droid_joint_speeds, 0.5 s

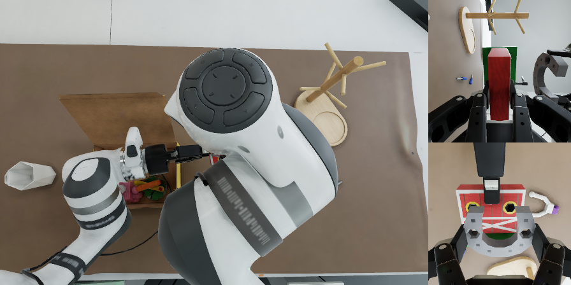R joints 36 19 -1 -77 -5 96 -64, 543 -31 259, 4 -6 -100, 98 18 3, 72. L joints -12 9 -14 -127 -110 116 50, 528 -6 190, 18 -98 -7, 2 -6 100, 28. Camera 462 0 751, 15 -2 -99, 1 -100 2

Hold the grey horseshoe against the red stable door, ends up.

[0.00, -0.01, 0.00, -0.02, -0.01, 0.02, 0.00, 0.63, 0.00, 0.00, 0.00, 0.00, 0.00, 0.00, 0.00, 1.00]
